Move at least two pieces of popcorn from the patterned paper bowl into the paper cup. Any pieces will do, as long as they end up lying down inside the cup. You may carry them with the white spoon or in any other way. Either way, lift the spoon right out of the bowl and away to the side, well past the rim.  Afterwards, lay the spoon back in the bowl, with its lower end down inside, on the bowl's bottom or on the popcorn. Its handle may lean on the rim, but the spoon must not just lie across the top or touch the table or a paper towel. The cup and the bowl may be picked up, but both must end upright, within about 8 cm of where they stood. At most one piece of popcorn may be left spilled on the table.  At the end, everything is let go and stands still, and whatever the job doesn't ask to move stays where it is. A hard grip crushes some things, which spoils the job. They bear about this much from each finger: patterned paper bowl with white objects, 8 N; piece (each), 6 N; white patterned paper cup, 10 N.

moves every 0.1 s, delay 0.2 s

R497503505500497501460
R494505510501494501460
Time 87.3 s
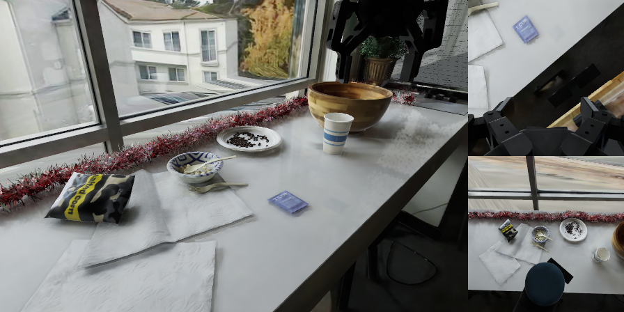C526 R551521353501600498600499503085

R487512522502487502460
R482517529503482503466
R474525542504473505480
R470530549504467506492
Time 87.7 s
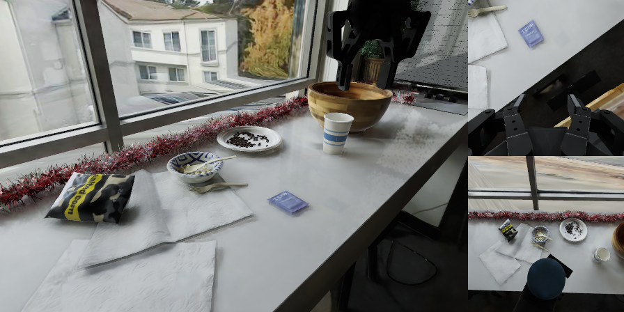C526 R548523359500600500599500513048

R466534556505462507500
R465535557505460507500
R464534558506459508500
R464534558506458508500
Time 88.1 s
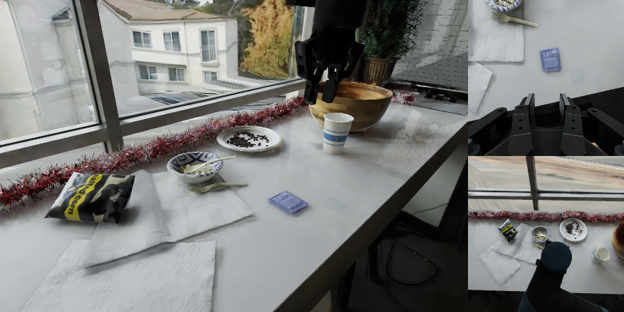C526 R537533377491599504585506552034

R465533558506459508500
R465533559506459508500
R465533559505460508500
R465534559505460508500
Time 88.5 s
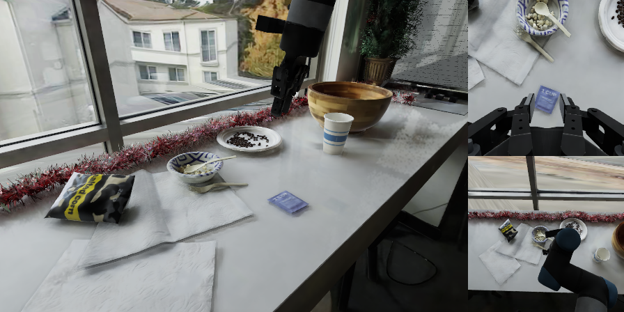C526 R523544397478597504547507588034

R467534554505465506500
R468535549505468506500
R473539532503479504500
R476544519502486503500
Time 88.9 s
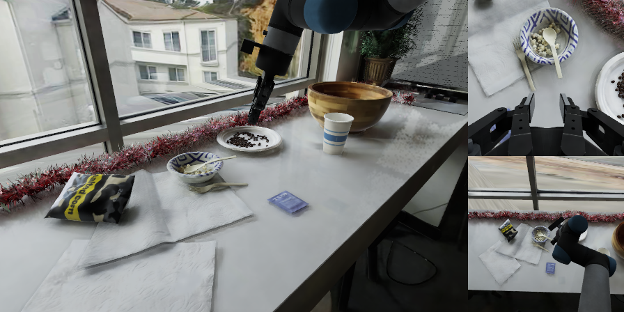C526 R510556418469595498500503600034

R484538505500495501500
R489528502
R496513498
R498506498
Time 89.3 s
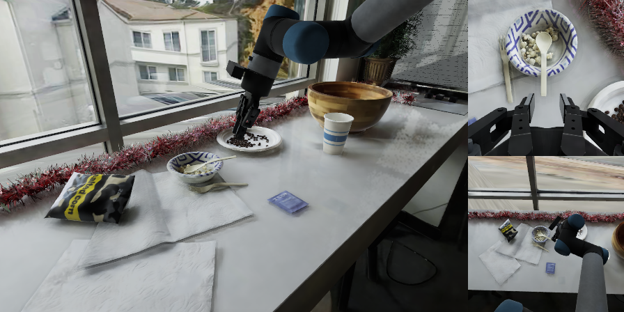C526 R502569425466594495484500599034

R500502498
R500502498
R500502498
R500502498
R500502499
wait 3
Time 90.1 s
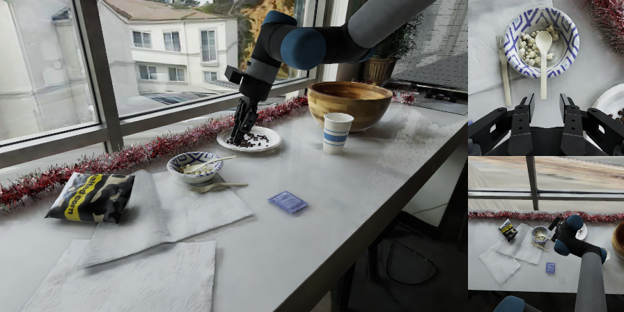C526 R502571425466594494484500599034

hold
R498507498
R496514496
R492527495
R489535494
R489533496
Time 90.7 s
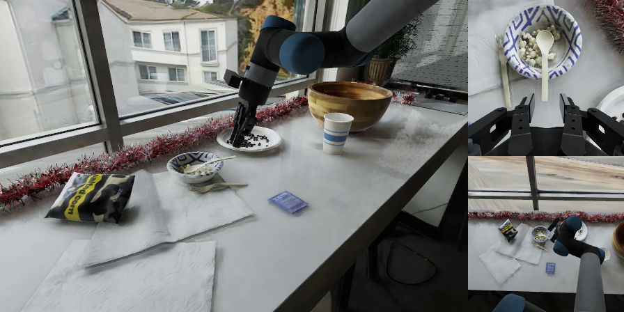C526 R501575424466594494484500599034

R492525497
R496512500500500501466
R499506500500500501466
R500500501500500500469
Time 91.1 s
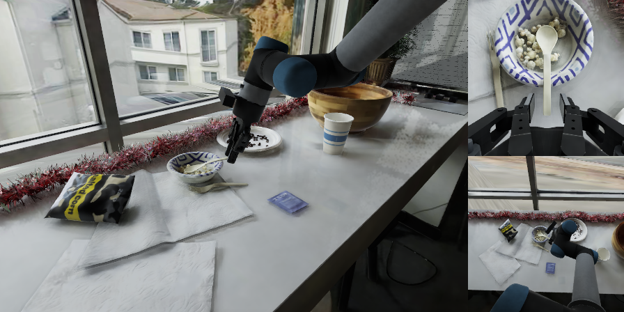C526 R497585422466594494484500599033

R501500501500500500484
R501500501501500500491
R500500501501500500491
R500500501500500499491
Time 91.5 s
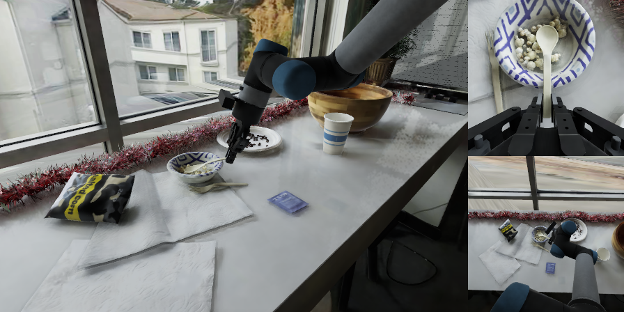C526 R497586422465594494484501599010

hold
hold
hold
hold
